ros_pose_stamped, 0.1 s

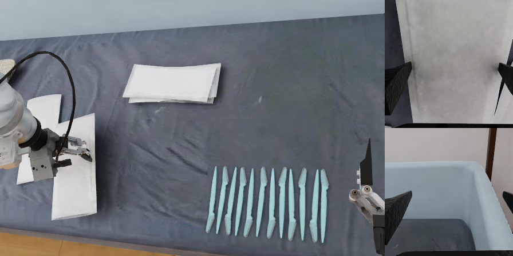R 373 -273 373, 100 3 3, 3 -100 -3, 97. L 431 401 68, 0 0 -100, -31 95 0, 91. Camera 149 -199 858, 41 34 -84, 16 -94 -30
right_pose: {position: {x: 0.3728, y: -0.2729, z: 0.3733}, orientation: {x: -0.697, y: 0.003, z: -0.717, w: 0.021}}
right_gripper: {position: 0.0974}
left_pose: {position: {x: 0.4308, y: 0.4011, z: 0.0683}, orientation: {x: 0.156, y: -0.988, z: -0.001, w: 0.002}}
left_gripper: {position: 0.0905}

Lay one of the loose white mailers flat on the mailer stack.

left_pose: {position: {x: 0.4370, y: 0.3968, z: 0.0894}, orientation: {x: 0.156, y: -0.988, z: 0.001, w: 0.000}}
left_gripper: {position: 0.0779}
